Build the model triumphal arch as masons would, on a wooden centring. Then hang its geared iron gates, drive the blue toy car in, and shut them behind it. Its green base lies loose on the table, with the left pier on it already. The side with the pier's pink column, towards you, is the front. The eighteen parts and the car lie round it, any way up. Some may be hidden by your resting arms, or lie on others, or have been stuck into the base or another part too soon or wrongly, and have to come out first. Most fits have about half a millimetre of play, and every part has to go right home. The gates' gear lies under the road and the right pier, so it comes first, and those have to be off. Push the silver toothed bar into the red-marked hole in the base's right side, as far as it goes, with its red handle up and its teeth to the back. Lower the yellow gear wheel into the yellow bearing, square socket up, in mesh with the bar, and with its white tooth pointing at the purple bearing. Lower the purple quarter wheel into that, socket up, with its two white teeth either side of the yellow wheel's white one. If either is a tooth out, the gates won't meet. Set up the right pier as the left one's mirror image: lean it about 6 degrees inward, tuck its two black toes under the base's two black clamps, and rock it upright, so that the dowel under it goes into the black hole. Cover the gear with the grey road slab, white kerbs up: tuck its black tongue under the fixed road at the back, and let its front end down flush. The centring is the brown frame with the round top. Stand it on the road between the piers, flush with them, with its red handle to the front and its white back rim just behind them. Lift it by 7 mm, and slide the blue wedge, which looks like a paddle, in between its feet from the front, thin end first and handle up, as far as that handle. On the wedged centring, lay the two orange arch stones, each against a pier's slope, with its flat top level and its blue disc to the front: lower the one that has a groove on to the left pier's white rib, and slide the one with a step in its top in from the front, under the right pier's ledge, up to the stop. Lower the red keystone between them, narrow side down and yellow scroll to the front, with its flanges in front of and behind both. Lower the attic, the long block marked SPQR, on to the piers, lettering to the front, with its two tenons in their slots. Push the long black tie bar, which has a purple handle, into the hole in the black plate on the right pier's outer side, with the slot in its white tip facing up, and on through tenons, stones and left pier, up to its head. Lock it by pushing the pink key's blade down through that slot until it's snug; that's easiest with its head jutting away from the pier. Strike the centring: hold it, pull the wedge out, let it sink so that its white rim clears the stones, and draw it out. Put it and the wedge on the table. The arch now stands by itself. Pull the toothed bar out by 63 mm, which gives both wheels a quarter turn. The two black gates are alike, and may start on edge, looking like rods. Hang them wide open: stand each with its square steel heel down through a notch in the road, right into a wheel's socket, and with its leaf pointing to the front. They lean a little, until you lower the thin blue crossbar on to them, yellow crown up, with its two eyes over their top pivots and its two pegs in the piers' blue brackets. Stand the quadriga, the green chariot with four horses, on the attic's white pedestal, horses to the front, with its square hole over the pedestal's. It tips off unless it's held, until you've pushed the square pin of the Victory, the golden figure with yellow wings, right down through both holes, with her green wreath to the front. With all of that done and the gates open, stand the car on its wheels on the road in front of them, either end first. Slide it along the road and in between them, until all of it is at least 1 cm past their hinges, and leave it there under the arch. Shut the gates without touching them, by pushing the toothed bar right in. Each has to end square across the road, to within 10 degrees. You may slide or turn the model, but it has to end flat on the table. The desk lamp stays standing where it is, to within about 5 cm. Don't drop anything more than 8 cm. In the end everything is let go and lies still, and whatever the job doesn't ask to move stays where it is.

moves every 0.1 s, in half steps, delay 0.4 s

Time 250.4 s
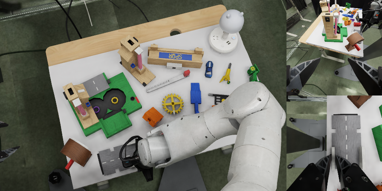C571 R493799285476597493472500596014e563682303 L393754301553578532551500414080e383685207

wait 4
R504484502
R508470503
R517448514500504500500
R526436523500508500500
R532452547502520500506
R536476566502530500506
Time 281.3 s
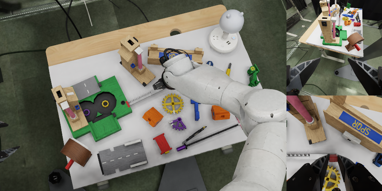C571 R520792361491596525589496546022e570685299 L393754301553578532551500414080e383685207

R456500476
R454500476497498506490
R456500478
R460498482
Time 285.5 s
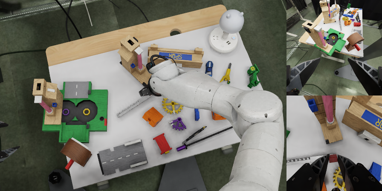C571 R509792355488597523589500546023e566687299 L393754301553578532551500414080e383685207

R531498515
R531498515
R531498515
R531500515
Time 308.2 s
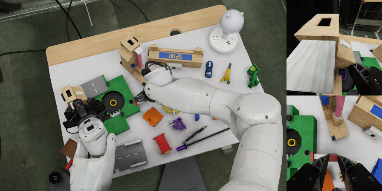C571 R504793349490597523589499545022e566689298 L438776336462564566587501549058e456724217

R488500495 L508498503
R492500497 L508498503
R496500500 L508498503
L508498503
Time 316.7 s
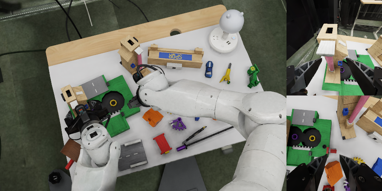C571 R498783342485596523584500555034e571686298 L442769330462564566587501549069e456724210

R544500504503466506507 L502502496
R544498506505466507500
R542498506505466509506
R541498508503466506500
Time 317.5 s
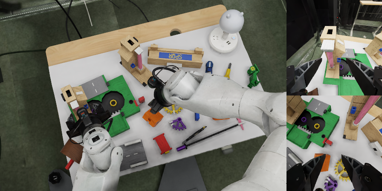C571 R509784341467593516553504585046e582678295 L444766327462564566587501549069e455724208

R541500508503466506500
R542500506505466507500
R538502506505468507500
R536504505504472504500
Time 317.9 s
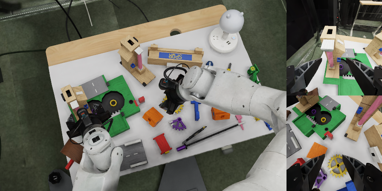C571 R518784342457590508525504597049e585674294 L444766327462564567587501549069e455724207

R524502504502480504500
R506508501500486502500
R498514500500490502500
R492516495500492502500
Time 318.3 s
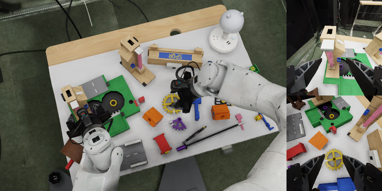C571 R525784342453588501504501600049e586673294 L444766326462564567587501549069e455724207

R497516494500494500500
R495514493500494500500
R494512497500494502500
R494512495500494502500
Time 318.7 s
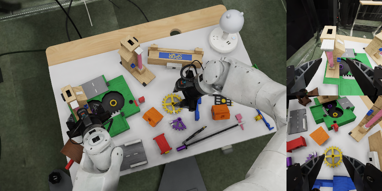C571 R527786343451587497494500600049e584674295 L444766326462564567587501549069e455724207

R496510496
R496504496
R496502498
R496500498
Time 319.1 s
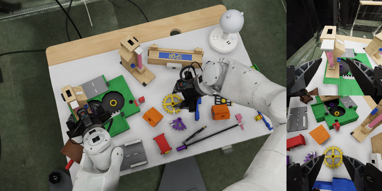C571 R527788343451587496491500600049e582675296 L445766326462564567587501549069e455724207

R496500498
R496500496
R496500496
R496500498
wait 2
R492512497498498500472
R486522497498498500472
R480528494498498500484
R481528492
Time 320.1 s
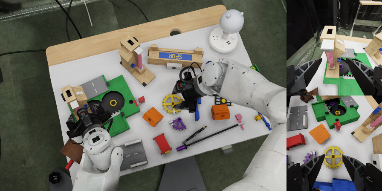C571 R526789343451587496490500600049e581676296 L445766326462564567587501549069e455724207

R486518495
R488514495
R488514499
R486516497
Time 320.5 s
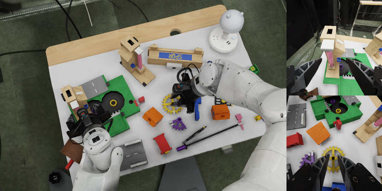C571 R525793343451587494489500599022e579679297 L445766326462564567587501549069e455724207

R488514497
R490508497
R492508499
R490510499
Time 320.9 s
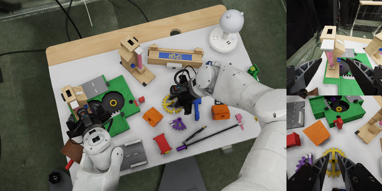C571 R523796342451587494489501599022e576681297 L445766326462564567587501549069e455724207

R490510497
R490506497
R494502499500500502477
R496500502502500502477
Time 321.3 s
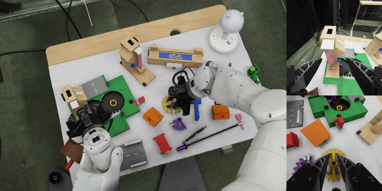C571 R522798342451587494489501599022e575682298 L445766326462564567587501549069e455724207

R496500500500502500490
R498500498500500500493
R498500498500500500493
R500500500500500500493
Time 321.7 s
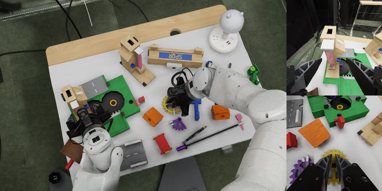C571 R521799342451587494489500599008e574683298 L445766326462564567587501549069e455724207

hold
hold
hold
hold
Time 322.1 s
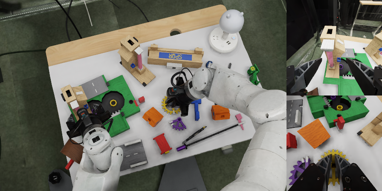C571 R521799342451587494489500599007e574683298 L445766326462564567587501549069e453724206

L486496479498514500500
L474492455496528502500
L457490440496534504500
L458488438496538502500
L453488441494538501500
L453486443494536503500
L451486449496536504500
L450488451496538504500
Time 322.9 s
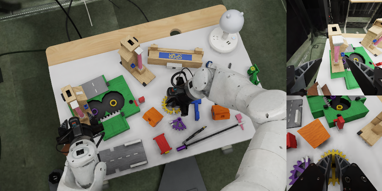C571 R521799342451587495489500599007e574683298 L440765318477566571596502529069e440721196

L446488459496538504500
L447488463496538504500
L445488469495536506500
L442490472493536505500
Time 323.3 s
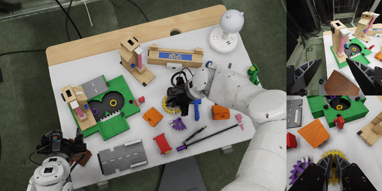C571 R521799342451587495489500599007e574683298 L432763307498569572600503501069e417711185

L440490480494538503500
L435490488494538503500
L432492494494536503500
L432488500496536504500
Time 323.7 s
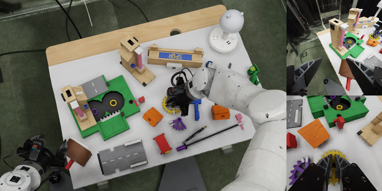C571 R521799342451587495489500599007e574683298 L424760300517571568596504472069e397694182

L429488507497536506500
L431488512495536506500
L434488516496532504500
L442486521500526502500
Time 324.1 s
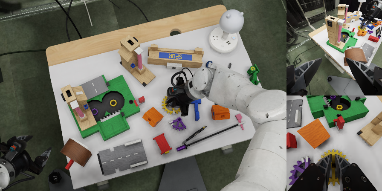C571 R521799342451587495489500599007e574683298 L413758297535574557584502445069e386680188

L456488520500522500500
L474492516500510500500
L478492516502508500500
L481494508500512500500
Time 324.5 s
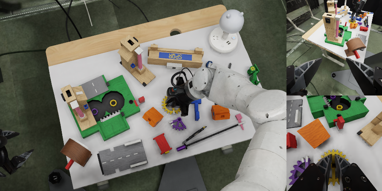C571 R521799342451587495489500599007e574683298 L401757297547577543566501425069e382678196

L479494512500510500500
L483494512500508500500
L485496511500508500500
L485494509502508500500
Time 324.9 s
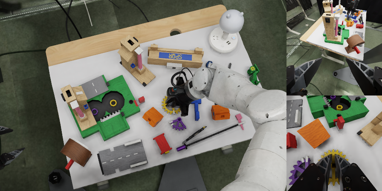C571 R521799342451587495489500599007e574683298 L396755298551577537558500418069e382681202

L485494509500508500500
L487496507
L493496509
L498500504
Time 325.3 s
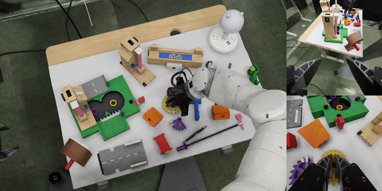C571 R521799342451587495489500599007e574683298 L393755300554578532552500415069e382684206

hold
hold
R500478500
R500456500
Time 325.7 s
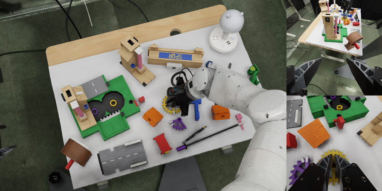C571 R521799342451587495489500599007e574683298 L391754300554578531550499413069e382684208

R493442505502506500493
R485442509502512500493
R461450510502524502493
R446458515502536500493
R437468506500538500493
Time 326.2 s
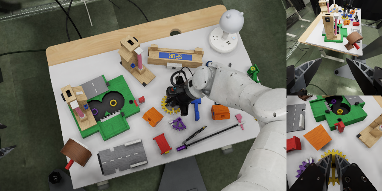C571 R520794341451587494490501599007e577680298 L391754300555578531550500413069e382684208

R437470504502536502493e507512491
R438478502500534502493e501522490
R440486496498536500493
R436492494498536500493
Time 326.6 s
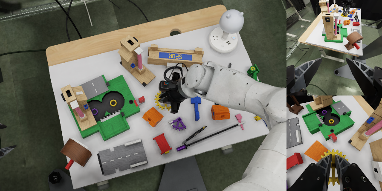C571 R512785343451587505510500599007e581676296 L391754301555578531550500413069e382685209

R428492493500534502493
R432500496500534500493
R430504493498534500493
R428508493498534502493
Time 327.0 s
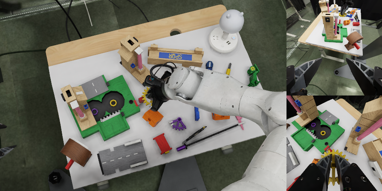C571 R500780346455587519538500593007e580679295 L391754301555578531550500413069e382685209

R426512493498534502493e443562491
R429518491498536500493e435566486
R427526487496536502493
R427528485498532502493
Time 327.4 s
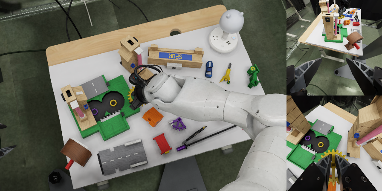C571 R488779347462587531561499579007e573687296 L391754301555578531550500413069e382685209

R434522492500530502493
R449518491498520502493
R465522493498512502493
R478524498500510500493
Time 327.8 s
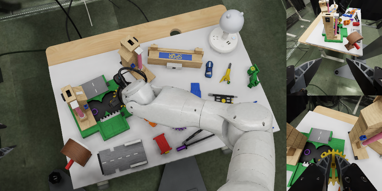C571 R476782348472587540581499559007e561697294 L391754301555578531550500413069e382685209

R484524496500508498493
R486514499
R492512499
R498512500
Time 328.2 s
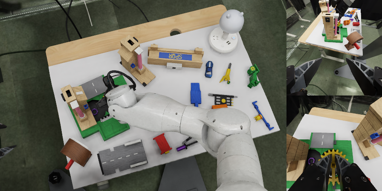C571 R468787348476587543588500547007e550703292 L391754301555578531550500413069e382685209

R500514498
R498512498
R498512500
R498512500
